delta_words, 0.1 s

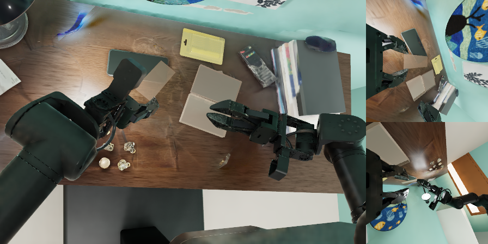R 296 723 116, -93 21 30, -7 -91 42, 31. L 135 786 165, 53 74 41, 76 -20 -62, 54. Camera 856, 29 95 11, 96 -29 0

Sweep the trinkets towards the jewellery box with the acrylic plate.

R down 1 near 1 tipaway 0 close 1 L right 3 up 14 near 7 tipnear 3 cw 12 tipright 2 close 14
